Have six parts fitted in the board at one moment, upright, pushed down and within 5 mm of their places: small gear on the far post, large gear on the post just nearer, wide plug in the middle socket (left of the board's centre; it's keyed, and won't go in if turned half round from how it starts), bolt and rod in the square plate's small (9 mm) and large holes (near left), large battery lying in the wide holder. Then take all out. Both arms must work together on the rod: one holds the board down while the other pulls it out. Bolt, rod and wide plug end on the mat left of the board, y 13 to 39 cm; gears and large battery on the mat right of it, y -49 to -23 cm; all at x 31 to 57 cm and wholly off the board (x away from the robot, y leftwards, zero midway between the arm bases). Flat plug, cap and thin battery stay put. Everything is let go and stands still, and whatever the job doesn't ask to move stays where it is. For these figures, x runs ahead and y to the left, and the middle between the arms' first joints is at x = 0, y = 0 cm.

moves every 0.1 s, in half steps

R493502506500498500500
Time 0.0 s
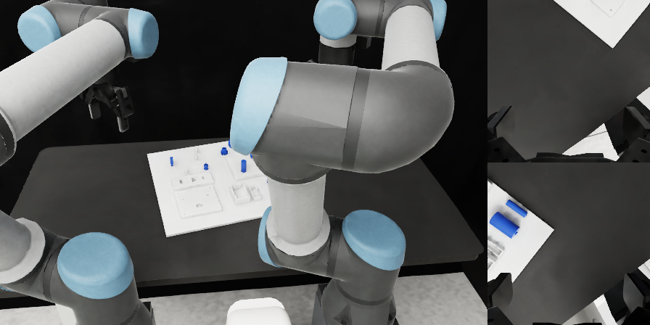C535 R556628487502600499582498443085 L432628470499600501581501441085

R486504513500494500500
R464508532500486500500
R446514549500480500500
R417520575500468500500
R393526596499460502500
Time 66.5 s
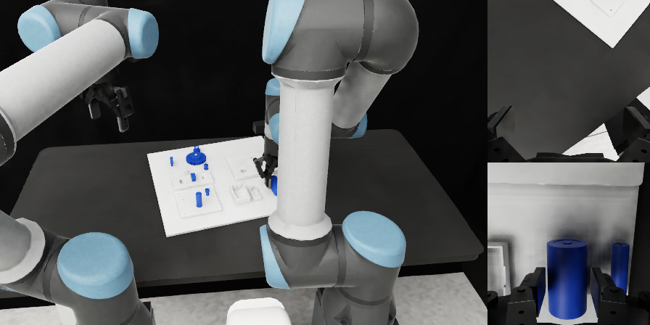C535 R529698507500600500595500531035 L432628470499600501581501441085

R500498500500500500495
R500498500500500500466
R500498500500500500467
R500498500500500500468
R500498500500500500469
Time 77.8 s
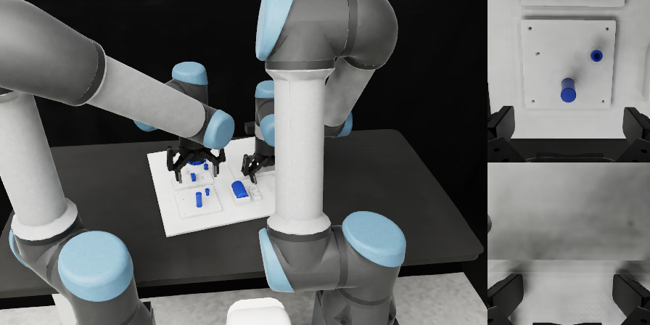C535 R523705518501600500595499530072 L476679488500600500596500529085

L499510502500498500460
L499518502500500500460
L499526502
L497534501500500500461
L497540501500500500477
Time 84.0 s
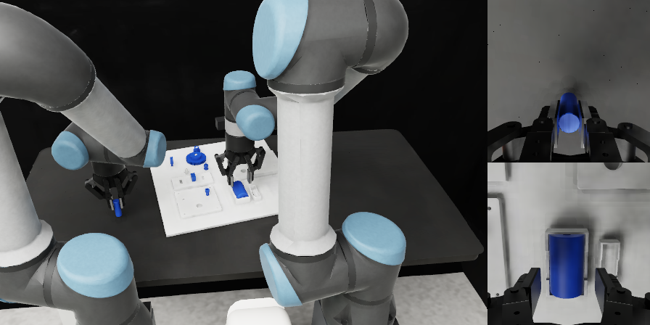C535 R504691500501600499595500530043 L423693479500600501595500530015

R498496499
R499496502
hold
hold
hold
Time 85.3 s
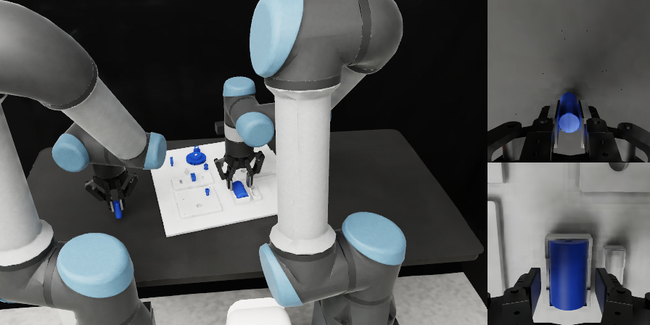C535 R503695500500600500595500530043 L423695479500600500595500530015

R501526498500500500495 L500508500
R501516498500500500495 L500506500
R502512496498500499492 L500506500
R502508496498500499492 L500504500
R502506496498500499494
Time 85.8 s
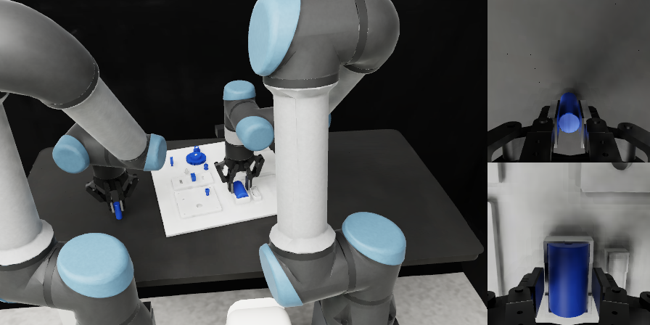C535 R503697500500600500595500530037 L423696479500600500595500530015

R502506496498500499495
R501504498498500499495 L500500500500500500515
L500500500500500500515
R500500500500500500466 L500500500500500500515
R500498500500500500467 L500500500500500500515
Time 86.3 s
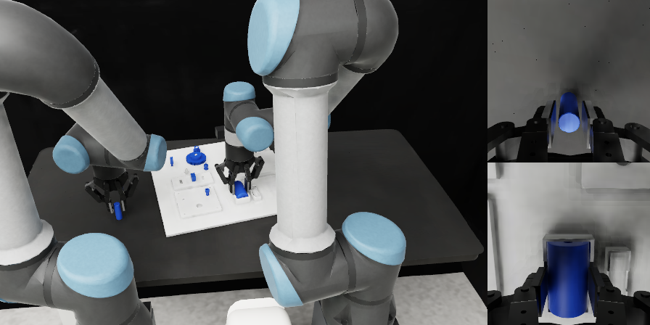C535 R503698500501600499595500530032 L423696479500600500595500530026

R499496502500500500468 L500500500500500500508
R501490498500500500469
R501492498502500501469
R501492498
R500492500
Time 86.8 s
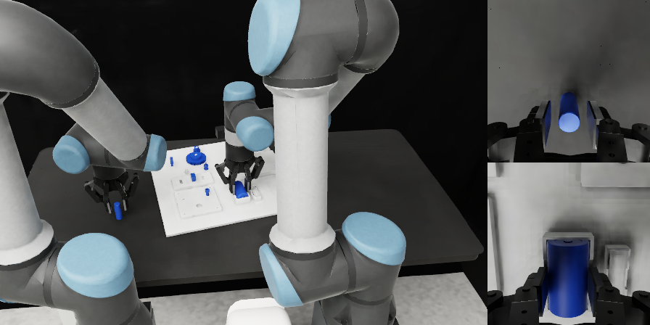C535 R504697500501600499595500530031 L423696479500600500595500530030

R500492500
R500494500
R500494500
R500494500
R500494500
R500494500
R500496500
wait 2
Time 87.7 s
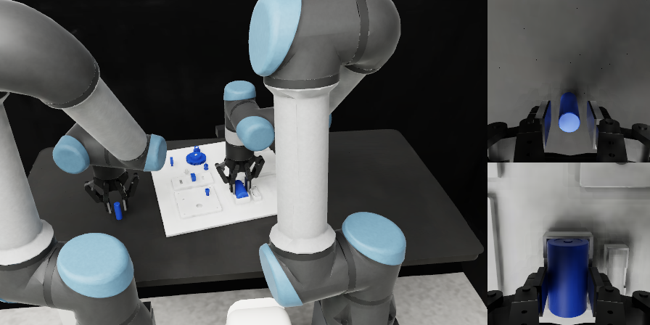C535 R504697500500600500595500530031 L423696479500600500595500530030

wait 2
R499490502 L500488500
R498482504 L500478500
R498466504 L500456500
R498454506 L499434502
R498444506 L507426505
R498438504 L512424507
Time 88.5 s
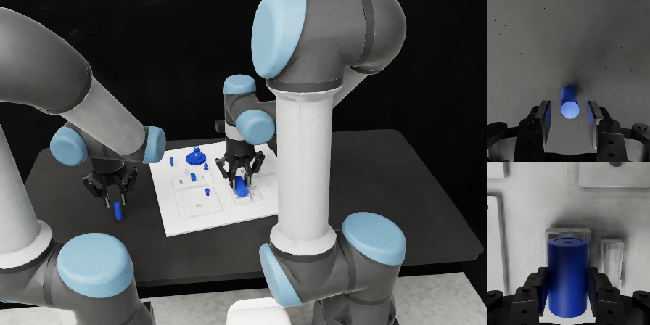C535 R504692499500600500595500530031 L423690479500600500595500530030

R516440503 L542436518
R535444500 L571450528
R575458502 L614466543
R610468502 L650478556
R650480501 L680486567
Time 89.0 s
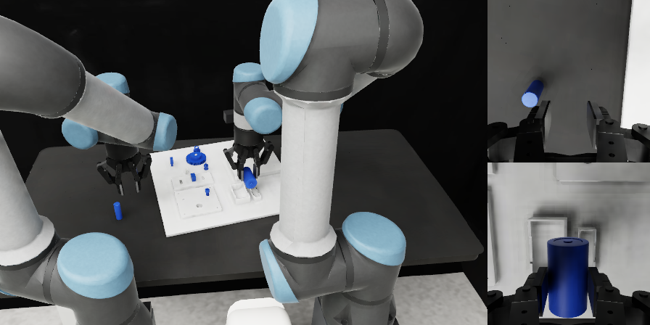C535 R511685499500600500595500530031 L435683483500600500595500530030

R681490500 L699492573
R701494500 L708496574
R714498499 L710498573
R719498497 L695506569
R722498496 L678514562
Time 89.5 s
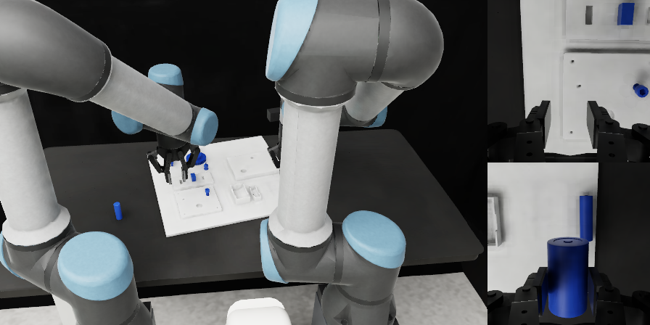C535 R541684500500600500595500530031 L464683494500600500595500530030

R715500497 L640534550
R709502496 L608550538
R680518497 L571552526
R656536498 L545548517
R614556499 L526534509
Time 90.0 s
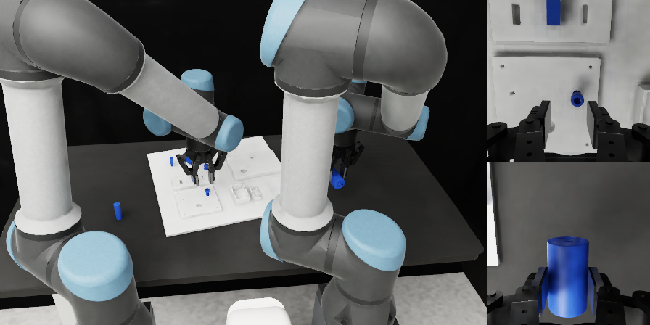C535 R570685499500600500595500530031 L479689499500600500595500530030

R581572500 L517522507
R550568500 L509512504
R529560499 L506506502
R515542500 L504502502
R506526501
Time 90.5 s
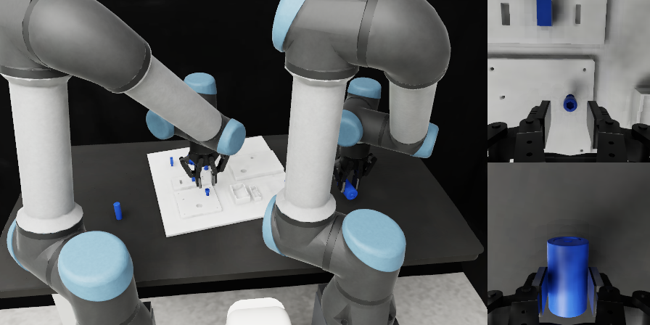C535 R578694499500600500595500530031 L480691499500600500595500530030

R504516502
R502508501
R501506503
R501504503
hold
